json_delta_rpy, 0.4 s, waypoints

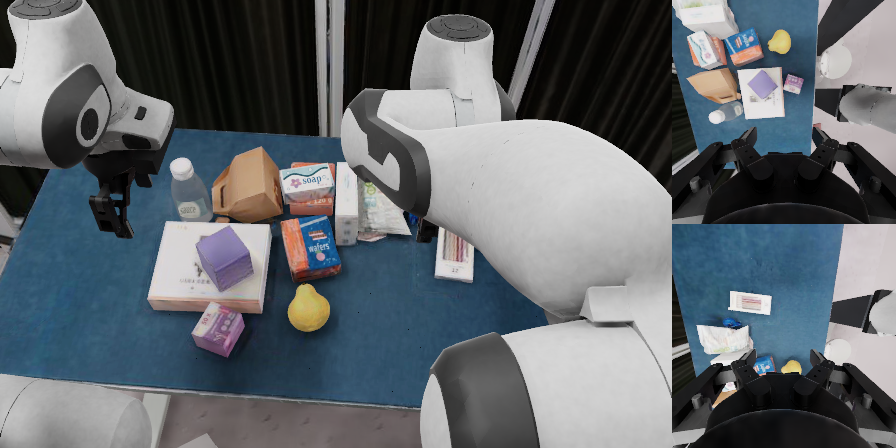R 414 -147 268, -2 1 -100, -99 -11 2, 85. L 329 260 317, -1 0 -100, -100 -5 1, 85. Camera -150 -105 1007, 58 9 -81, 15 -99 -1

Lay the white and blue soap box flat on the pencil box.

{"right": {"position": {"x": 102.9, "y": 115.6, "z": -43.7}, "rotation": {"roll": -0.1, "pitch": -0.3, "yaw": 6.5}}}
